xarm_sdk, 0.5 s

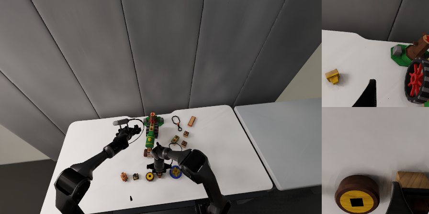R 237 -43 26, -13 1 -99, -11 -99 0, 31. L 460 108 211, 79 -6 -61, 5 -98 17, 69. Camera -75 -47 1007, 65 -4 -76, -9 -100 -3
right.set_servo_cartesian([237.3, -43.0, 25.8, 180.0, 7.8, -6.3])
right.set_gripper_position(263)
left.set_servo_cartesian([459.6, 107.6, 210.6, 164.7, -50.6, 14.8])
left.set_gripper_position(586)

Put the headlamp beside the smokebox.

right.set_servo_cartesian([252.8, -58.3, 121.9, 185.5, 11.3, -45.1])
right.set_gripper_position(4)
left.set_servo_cartesian([479.7, 152.1, 127.1, 140.5, -47.1, 28.3])
left.set_gripper_position(454)
